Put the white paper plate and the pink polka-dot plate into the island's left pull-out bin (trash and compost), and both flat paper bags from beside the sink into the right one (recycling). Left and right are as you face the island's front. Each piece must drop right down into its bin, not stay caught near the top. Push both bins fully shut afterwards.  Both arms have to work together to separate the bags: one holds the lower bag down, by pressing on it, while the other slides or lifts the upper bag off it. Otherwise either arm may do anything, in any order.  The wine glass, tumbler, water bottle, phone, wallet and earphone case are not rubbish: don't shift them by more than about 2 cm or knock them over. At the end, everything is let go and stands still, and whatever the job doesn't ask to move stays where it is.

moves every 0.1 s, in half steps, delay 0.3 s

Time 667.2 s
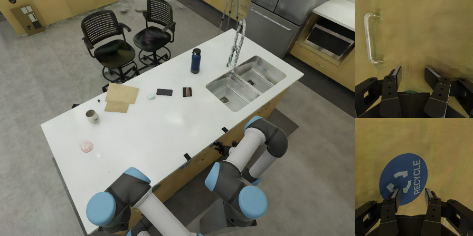C557 R574871416438557554535582454040 L438872314446557562466418547040

R487498513 L493496510
R486498514 L490496515
R484500513 L489494517
R486500510 L488494518
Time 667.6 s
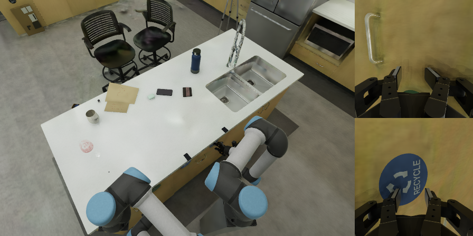C557 R574871416438557554535582454040 L438872314446558562466418547040

R488500507 L485492519
R492500504 L486492517
R494500501 L488492514
R494502501 L491494511
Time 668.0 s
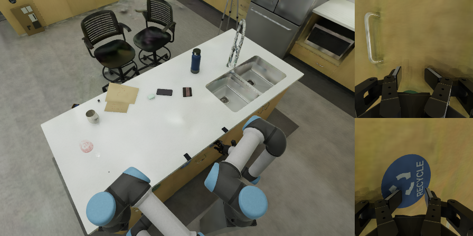C557 R573871418438557554535582454040 L437872315446558561465419547040

R496502499 L492494509
R501494491 L493494507
R508488484 L493494507
R515482474 L496496507
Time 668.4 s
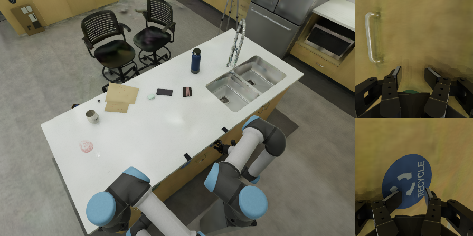C557 R572871418438557554535582454040 L436872316447558561465419547040

R521476471 L497496505
R525472469
R525474473
R536462459 L518484476
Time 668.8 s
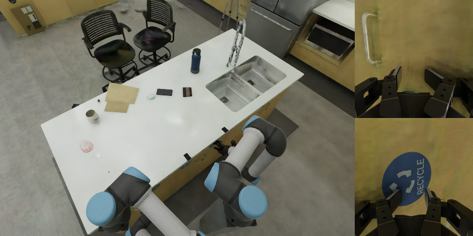C557 R573870417437556554535582455040 L436872316446558561466418547040

R548450445 L535466454
R544456452 L537464450
R534466463 L536468452
R522478478 L531476460
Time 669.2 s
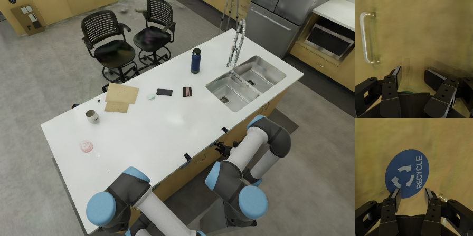C557 R575867413437556554535582455040 L436871316446557562466418546040

R512488489 L525484469
R509492494 L521488471
R507496497 L519492474
R504498501 L518494476
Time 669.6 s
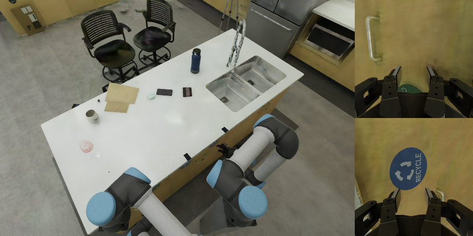C557 R579863408437556554535582455040 L439866312446557562466418546040

L517496478
L516496479
L515496481
L515498481
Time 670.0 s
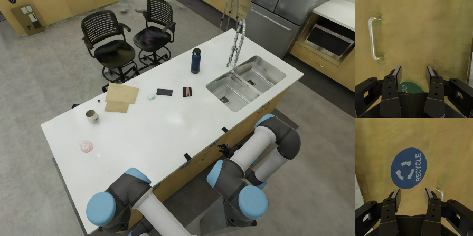C557 R580862407437556554535582455040 L440865310446557562466418546040

L514498483
L514498483
L514498483
L514498483
